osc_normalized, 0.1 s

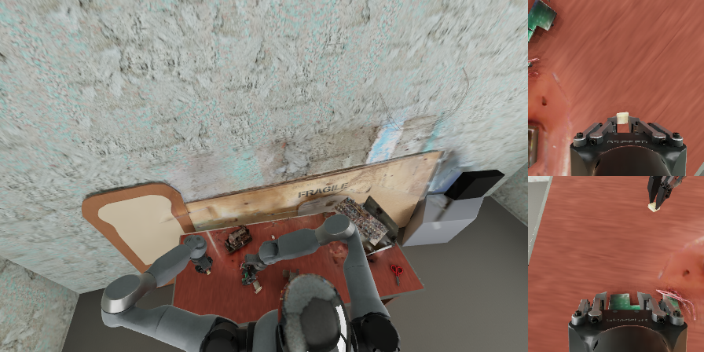R 333 221 53, -7 50 -86, 99 13 -1, 47. L 377 416 54, 0 0 -100, -62 78 0, 17. Camera -94 80 1293, 69 0 -72, -3 -100 -3

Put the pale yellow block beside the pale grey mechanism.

[0.061, -0.035, 0.025, 0.004, 0.005, 0.004, 0.30, 0.000, -0.071, 0.010, 0.001, 0.005, -0.047, 1.00]
